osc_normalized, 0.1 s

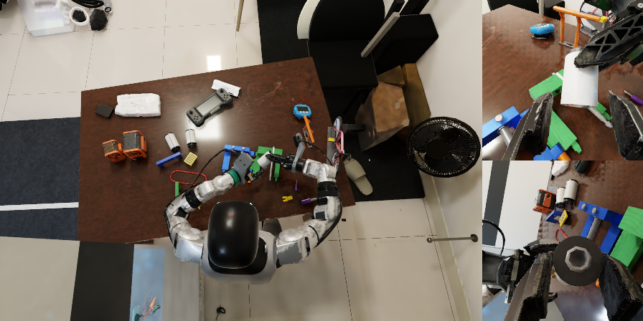R 326 -107 128, 36 90 -24, 22 -33 -92, 40. L 297 -63 130, 55 -78 -31, -82 -58 2, 56. Camera 1 -12 1078, 31 2 -95, 1 -100 -1

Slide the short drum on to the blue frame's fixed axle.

[0.000, 0.000, 0.000, 0.000, 0.000, 0.000, 1.00, 0.012, -0.010, -0.011, 0.004, 0.002, 0.006, -0.44]
